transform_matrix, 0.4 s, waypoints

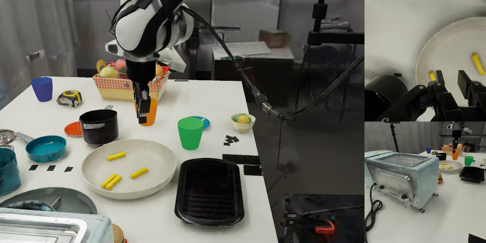R 558 -392 139, 5 -6 -100, -30 95 -7, 26. Camera 413 460 566, 4 -89 -46, -100 -4 0
matrix: -0.952 -0.303 0.046 0.558 -0.305 0.950 -0.060 -0.392 -0.026 -0.071 -0.997 0.139; gripper: 0.026

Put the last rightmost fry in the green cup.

matrix: -0.830 -0.552 0.078 0.632 -0.558 0.822 -0.112 -0.377 -0.002 -0.137 -0.991 0.087
